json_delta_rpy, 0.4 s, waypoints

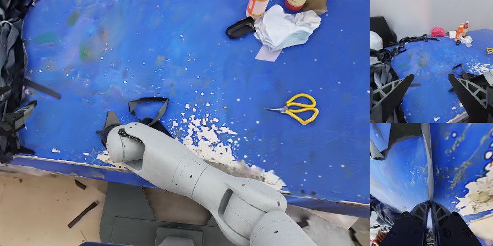R 349 256 19, 30 52 -80, -89 -15 -42, 3. L 357 404 265, 76 -30 -58, -38 -92 -1, 82. Camera 121 -17 902, 31 3 -95, 10 -100 0

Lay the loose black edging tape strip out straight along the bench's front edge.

{"right": {"position": {"x": -5.6, "y": -3.8, "z": 14.8}, "rotation": {"roll": -0.3, "pitch": -0.4, "yaw": 0.0}, "grip": 0.00}}
